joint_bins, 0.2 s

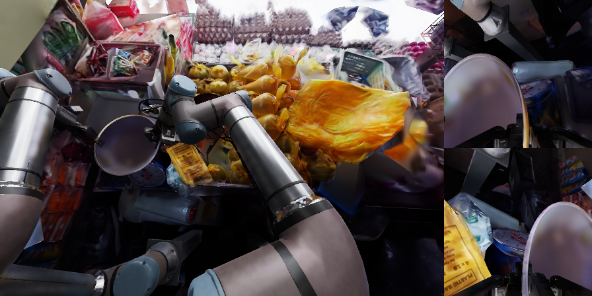R joints 114 -67 85 -104 -53 15, 454 271 219, -27 53 -80, -6 82 56, 8. L joints 115 -68 76 -71 -108 36, 453 513 229, -27 -46 -84, 4 87 -49, 8. Camera 212 -31 817, 37 5 -93, 5 -100 -4

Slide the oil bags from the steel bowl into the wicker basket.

129 129 129 126 129 130 1 129 129 129 127 129 129 1
